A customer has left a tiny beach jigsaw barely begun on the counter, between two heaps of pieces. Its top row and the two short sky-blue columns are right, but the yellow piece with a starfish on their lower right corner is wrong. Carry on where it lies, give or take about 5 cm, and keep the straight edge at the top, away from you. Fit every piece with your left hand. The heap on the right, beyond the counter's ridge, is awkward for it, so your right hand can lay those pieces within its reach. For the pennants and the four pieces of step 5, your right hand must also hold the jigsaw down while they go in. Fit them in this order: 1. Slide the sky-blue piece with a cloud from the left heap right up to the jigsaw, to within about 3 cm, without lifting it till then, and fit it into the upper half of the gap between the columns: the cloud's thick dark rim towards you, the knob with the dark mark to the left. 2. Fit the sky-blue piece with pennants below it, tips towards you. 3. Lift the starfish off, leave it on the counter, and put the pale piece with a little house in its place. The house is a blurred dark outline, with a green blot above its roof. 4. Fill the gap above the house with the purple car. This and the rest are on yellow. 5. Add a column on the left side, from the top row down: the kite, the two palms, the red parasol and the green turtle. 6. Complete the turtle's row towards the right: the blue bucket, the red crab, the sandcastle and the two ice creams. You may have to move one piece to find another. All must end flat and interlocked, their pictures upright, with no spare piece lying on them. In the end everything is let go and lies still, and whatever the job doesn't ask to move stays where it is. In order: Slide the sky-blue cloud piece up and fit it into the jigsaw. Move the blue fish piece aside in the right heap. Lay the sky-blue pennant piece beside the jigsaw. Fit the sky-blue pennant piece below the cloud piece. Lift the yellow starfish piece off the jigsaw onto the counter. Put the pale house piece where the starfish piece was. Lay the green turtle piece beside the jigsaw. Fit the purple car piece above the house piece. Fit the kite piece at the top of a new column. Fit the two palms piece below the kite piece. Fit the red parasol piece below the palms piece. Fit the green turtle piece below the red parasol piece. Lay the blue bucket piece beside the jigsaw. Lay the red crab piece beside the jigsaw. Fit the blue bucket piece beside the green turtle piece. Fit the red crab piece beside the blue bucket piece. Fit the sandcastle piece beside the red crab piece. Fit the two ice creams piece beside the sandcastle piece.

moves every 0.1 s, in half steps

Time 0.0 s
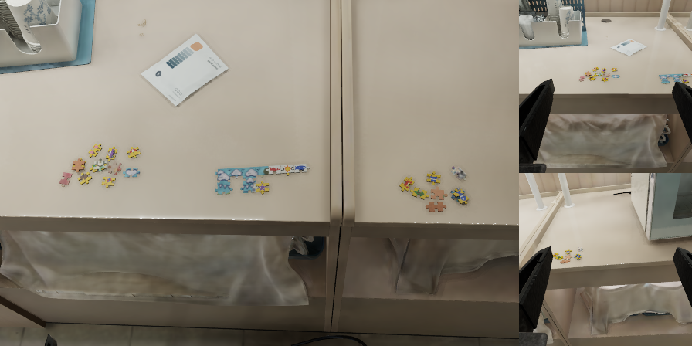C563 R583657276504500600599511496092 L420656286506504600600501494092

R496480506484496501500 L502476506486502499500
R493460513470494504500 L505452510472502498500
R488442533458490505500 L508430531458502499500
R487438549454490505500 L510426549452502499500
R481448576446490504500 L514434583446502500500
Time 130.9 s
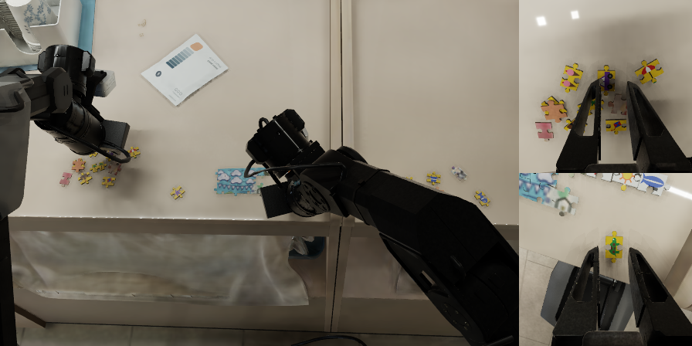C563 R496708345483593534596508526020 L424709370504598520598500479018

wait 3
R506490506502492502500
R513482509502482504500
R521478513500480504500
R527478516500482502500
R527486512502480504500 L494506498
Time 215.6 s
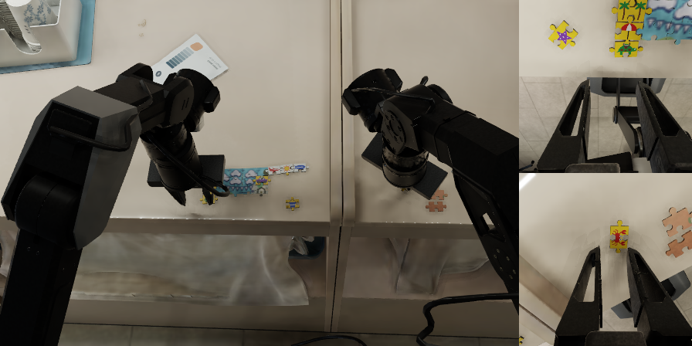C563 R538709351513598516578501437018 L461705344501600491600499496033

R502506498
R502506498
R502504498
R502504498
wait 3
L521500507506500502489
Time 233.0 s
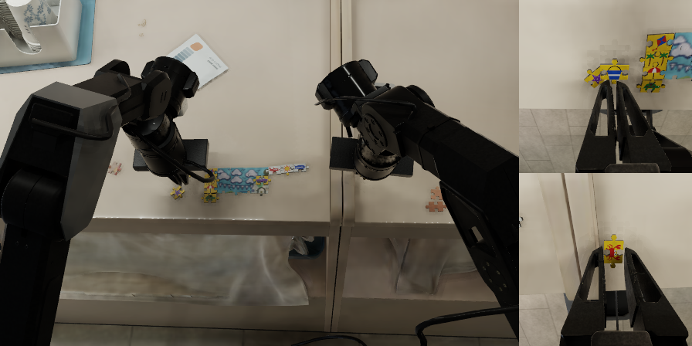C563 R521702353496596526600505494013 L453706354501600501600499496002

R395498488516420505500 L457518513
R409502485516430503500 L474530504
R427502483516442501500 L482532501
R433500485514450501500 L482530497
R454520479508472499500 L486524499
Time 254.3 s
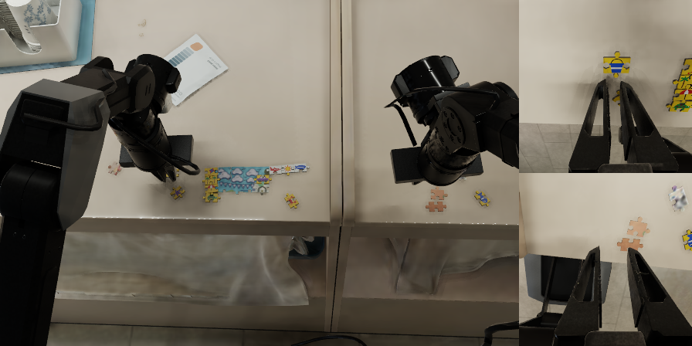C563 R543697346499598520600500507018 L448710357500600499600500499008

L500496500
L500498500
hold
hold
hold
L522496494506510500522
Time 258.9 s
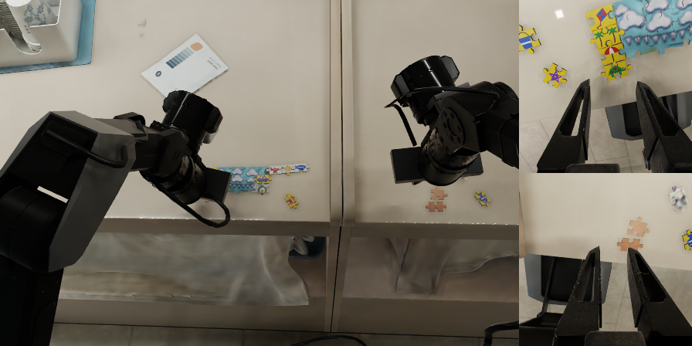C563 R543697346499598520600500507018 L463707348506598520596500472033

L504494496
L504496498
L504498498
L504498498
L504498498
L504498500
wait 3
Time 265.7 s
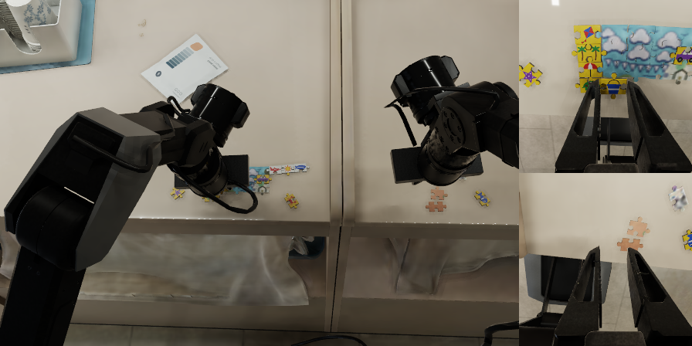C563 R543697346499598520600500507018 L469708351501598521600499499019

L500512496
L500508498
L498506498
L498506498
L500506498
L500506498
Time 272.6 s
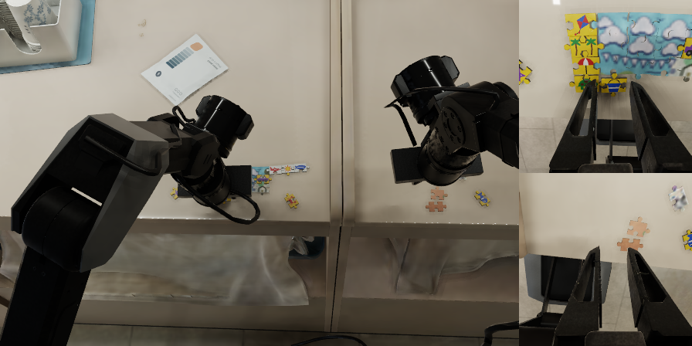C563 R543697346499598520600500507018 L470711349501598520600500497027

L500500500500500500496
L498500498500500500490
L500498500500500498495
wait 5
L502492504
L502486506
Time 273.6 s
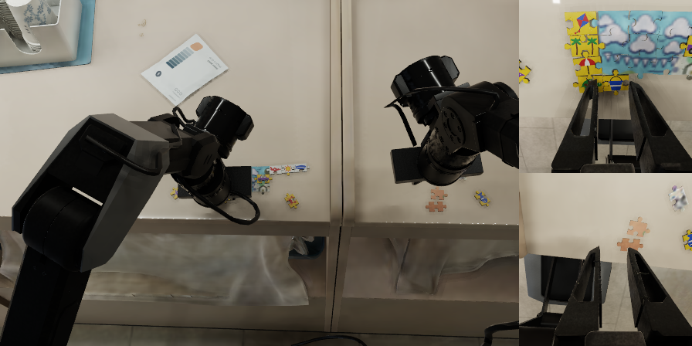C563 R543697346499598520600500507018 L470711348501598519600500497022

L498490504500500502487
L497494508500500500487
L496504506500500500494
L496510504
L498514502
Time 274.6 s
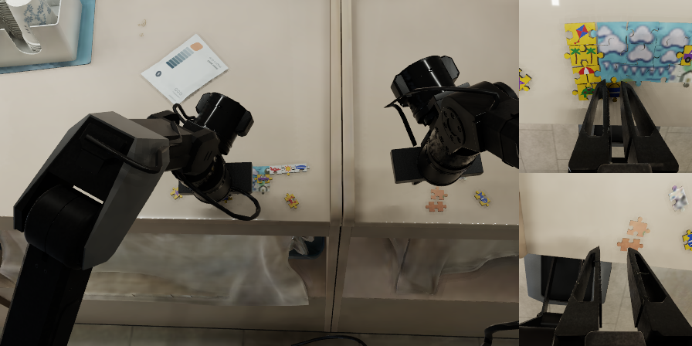C563 R543697346499598520600500507018 L470711350501598521600499498008

L499482486498500502526
L500472470500500500526
L500476478502500500514
L503488490
L502498498
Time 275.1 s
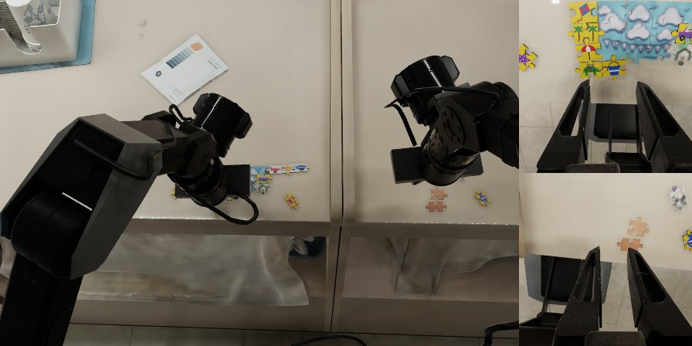C563 R543697346499598520600500507018 L470707347501598520600499498033

hold
hold
hold
hold
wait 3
L516496505498520500506
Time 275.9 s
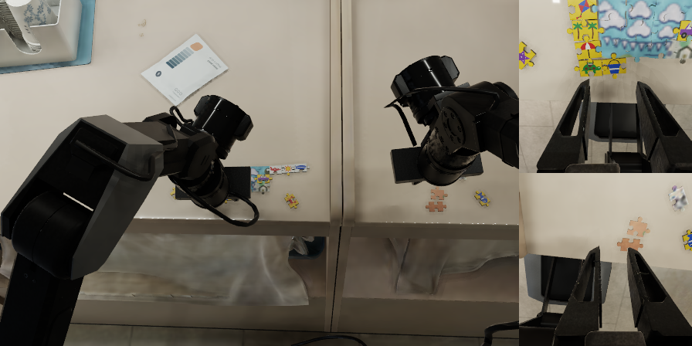C563 R543697346499598520600500507018 L470707346501598520600500495035

L533492510498538500506
L561492516498564500495
L577494514496584500492
L583498512498590498495
L579500510500590496500
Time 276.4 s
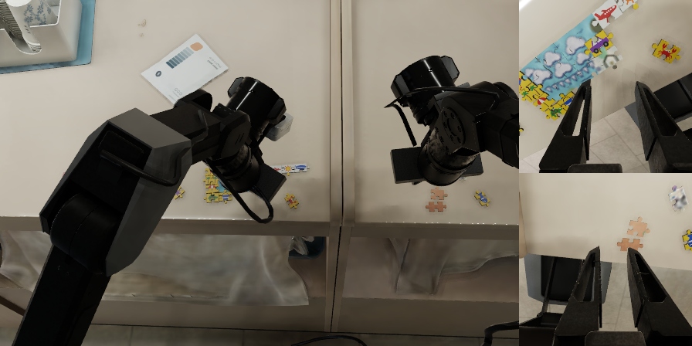C563 R543697346499598520600500507018 L485706349512598514574500433032

L563502506502570496500
L550502504502552496500
L530510494500528498500
L518520493500508498500
L509520489
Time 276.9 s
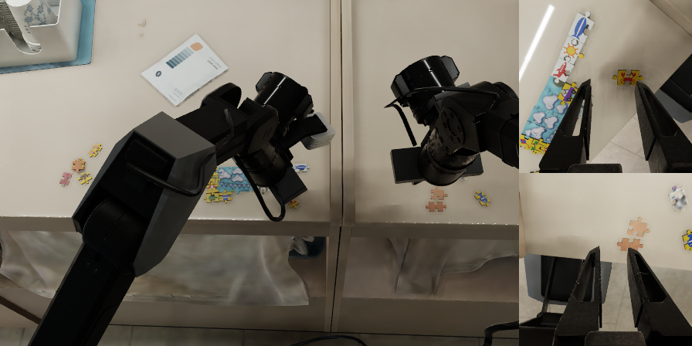C563 R543697346499598520600500507018 L494707349518598511550501413032

L505520490
L504514494
L502508496
L502504498
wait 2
L503508490
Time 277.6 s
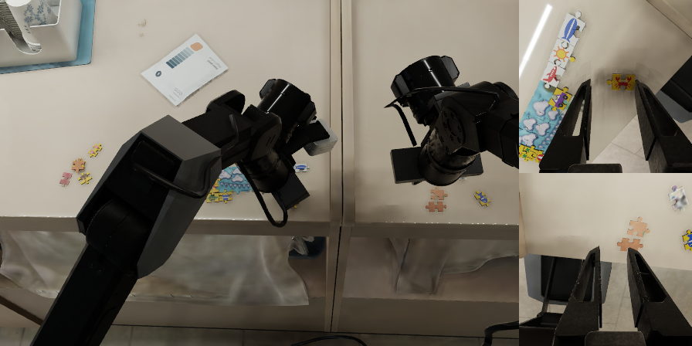C563 R543697346499598520600500507018 L495709348518598511550501413032

L505512482
L503510484
L502504494
L502504500
L500508500
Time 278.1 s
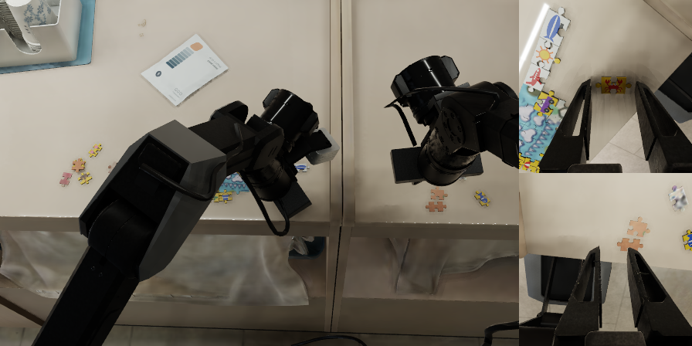C563 R543697346499598520600500507018 L496712346518598511550500413032

L500506500
L500506498
L500508498498500502491
L500508496498502502491
L498508496498502502495
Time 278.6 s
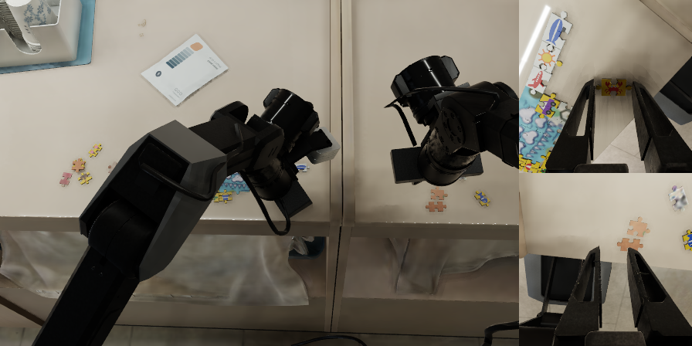C563 R543697346499598520600500507018 L496712346518598511550501413027

L498508496
L500498498
L500492498
L500484498498500500506
L502476502
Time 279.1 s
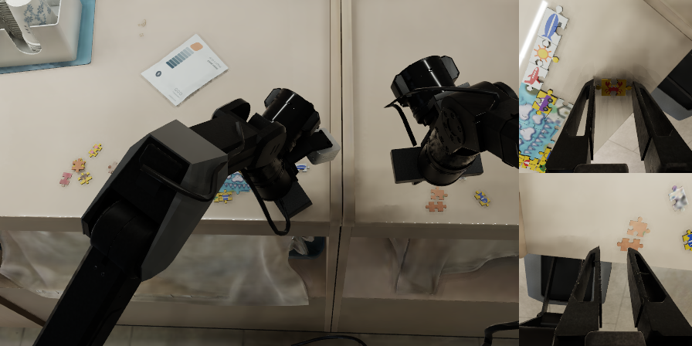C563 R543697346499598520600500507018 L496712346517598509550500413027

L502480504
L502486504
L502488504
L502488504
L500490504
L500490504
L500492504
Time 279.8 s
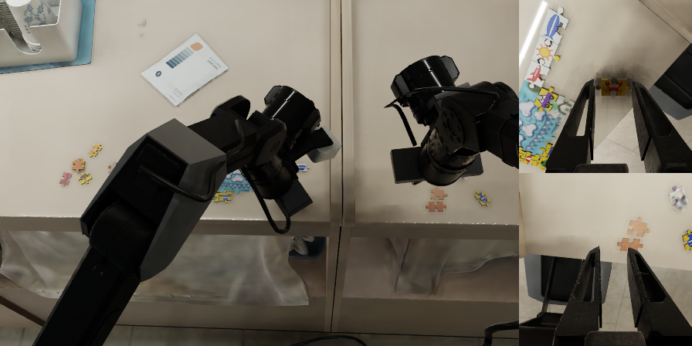C563 R543697346499598520600500507018 L496710346517598509550499413027

L500494502
hold
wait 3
L488492503500480502500
L476484506498462502500
L461480511500436502500
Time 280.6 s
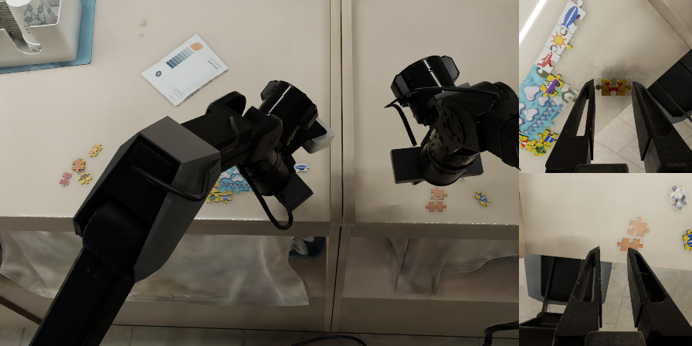C563 R543697346499598520600500507018 L495707346517598511560499420027

L445488510498416504500
L438496508500412504500
L438500506502412502500
L448502502502428500500
L458502501504446500500
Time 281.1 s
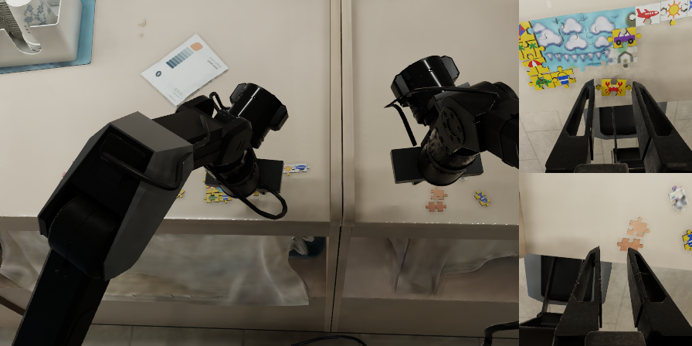C563 R543697346499598520600500507018 L480706348503598519599499489027

L472510504504472502500
L480518503500492502500
L486522503
L486522503
L490520501
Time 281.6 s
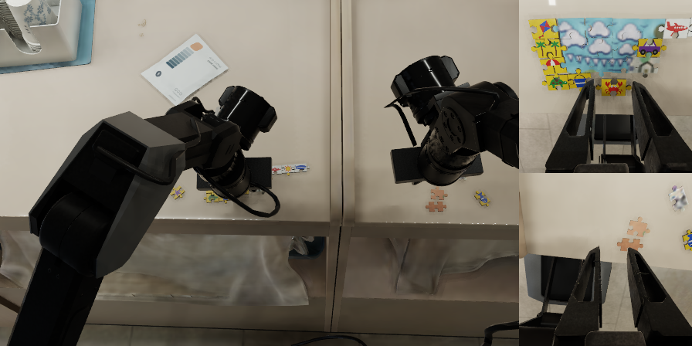C563 R543697346499598520600500507018 L477707350502598520600499497027

L494514498
L498508498
L498508500
L498508500
L498506498
hold
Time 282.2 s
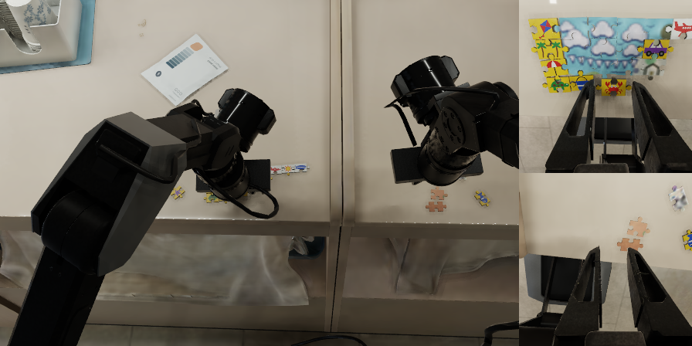C563 R543697346499598520600500507018 L477709349501598520600499497027

hold
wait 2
L496504498500498500500
L494508496500494500500
L492508497
L492508501
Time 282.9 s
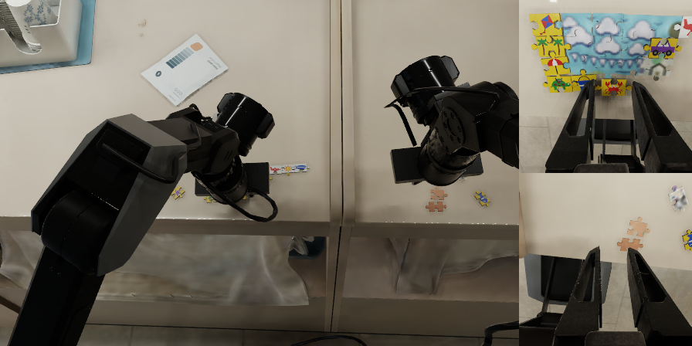C563 R543697346499598520600500507018 L476710349501598520600499499027

L494504502
L496502502
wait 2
L498494502
L500486504
L510478499502498500500
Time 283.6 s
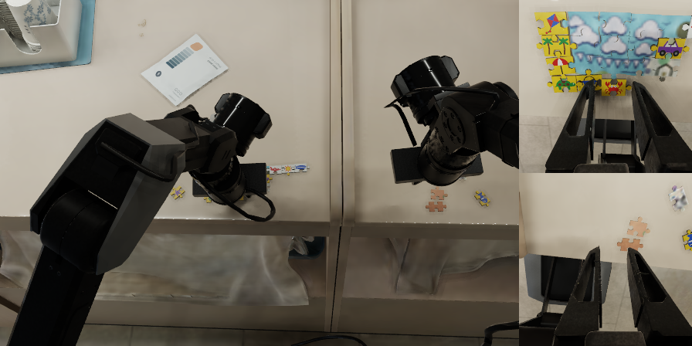C563 R543697346499598520600500507018 L475710349500598519600500500027

L520474495502496500500
L516484493
L508494497
L498504500
L498506502
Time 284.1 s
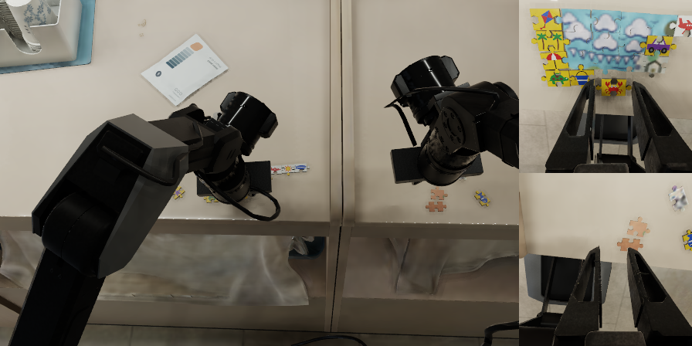C563 R543697346499598520600500507018 L476709349500598520600500502027

L496504500
L498498502
hold
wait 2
L498500500
L496502502500504500500
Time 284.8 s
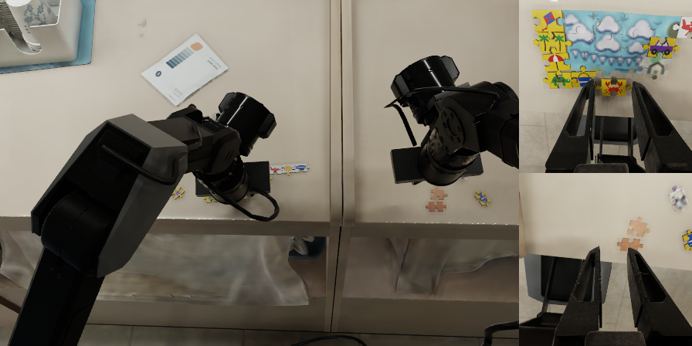C563 R543697346499598520600500507018 L476709349500598520600500502027

L494506502
L494508502
L496506500
L498504498
L500504498
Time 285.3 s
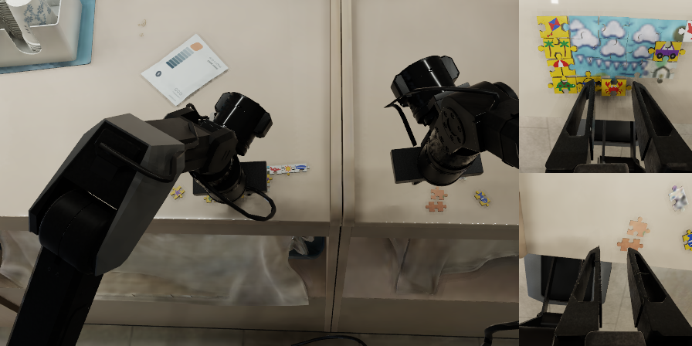C563 R543697346499598520600500507018 L475710349500598520600500500027

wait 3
L502494502
L504486504
L512484497
L520480493
L514490493
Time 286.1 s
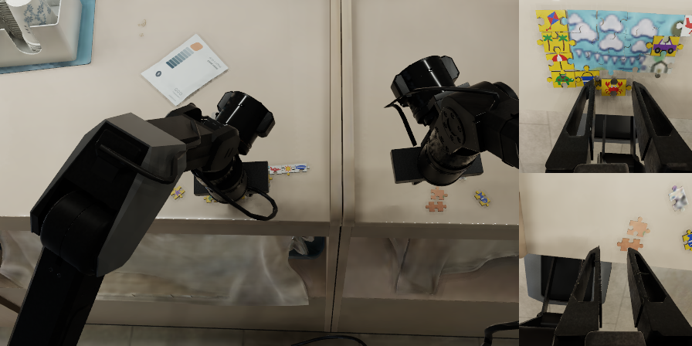C563 R543697346499598520600500507018 L476709348499598519600501500027

L508500497
L500504502
L498506502
hold
hold
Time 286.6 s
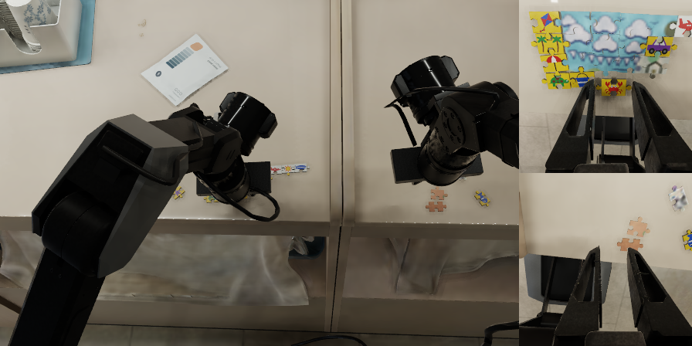C563 R543697346499598520600500507018 L476709349500598520600500500027

hold
hold
L496500502
L494502502500498500500
L492506503
L494508502
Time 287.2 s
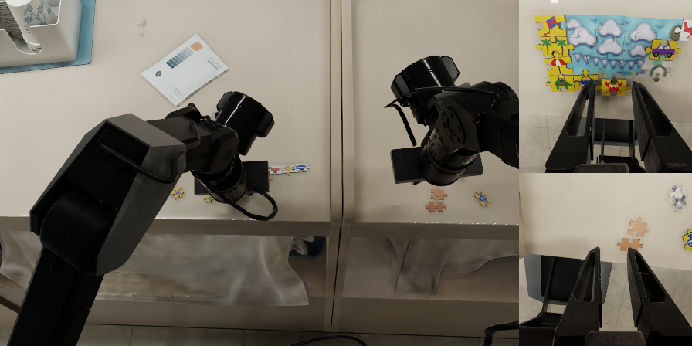C563 R543697346499598520600500507018 L476710349500598520600500501027

L496508500
L498504498
hold
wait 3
L502494502
L504486504
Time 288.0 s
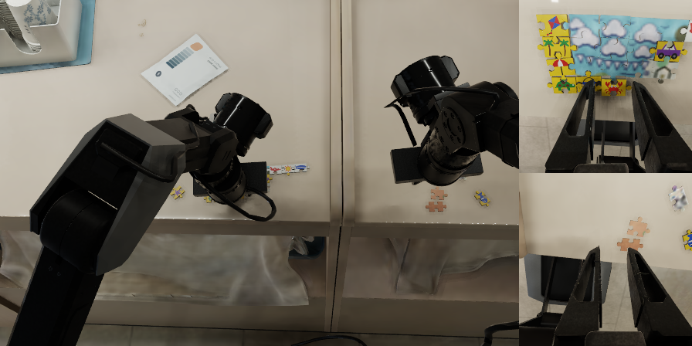C563 R543697346499598520600500507018 L475710349500598520600500501027

L512480499
L520476493
L514488493
L508498497
L500504502
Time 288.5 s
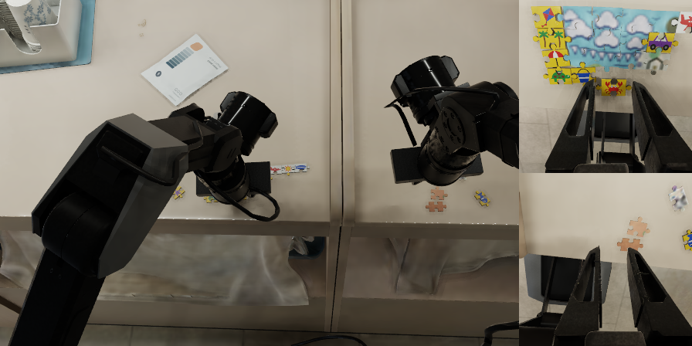C563 R543697346499598520600500507018 L476709348500598519600500501027

L496508502
L498504502
hold
hold
hold
L496504500
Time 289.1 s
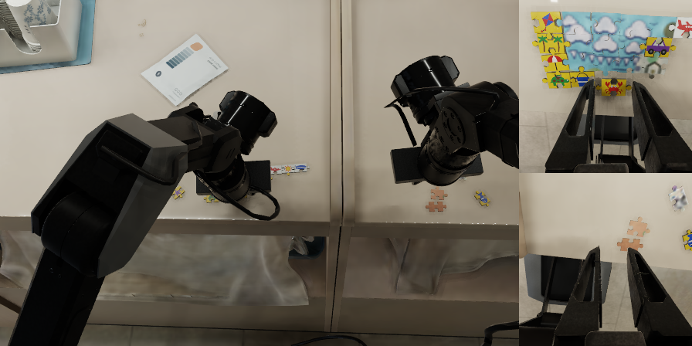C563 R543697346499598520600500507018 L476709349500598520600500501027

L494508500
L492510501
L492510501
L496508500
L498504500
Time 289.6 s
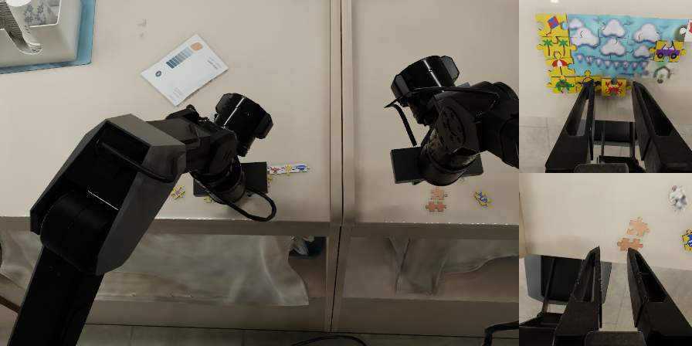C563 R543697346499598520600500507018 L475710349500598520600500501027

hold
hold
hold
L500500500500500500514
hold
L500500500500500500496
